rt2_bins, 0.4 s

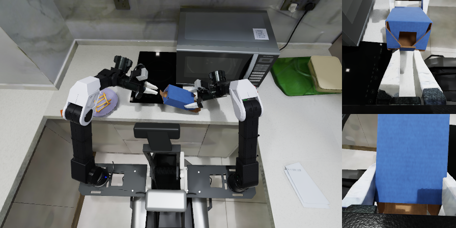R 375 -81 127, -2 94 -34, 100 3 1, 81. L 368 77 200, 5 -87 -48, -100 -4 -3, 19. Camera -147 -36 888, 49 3 -87, 4 -100 -2

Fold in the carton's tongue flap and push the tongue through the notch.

0 128 128 128 128 128 128 83 128 133 105 128 128 127 255
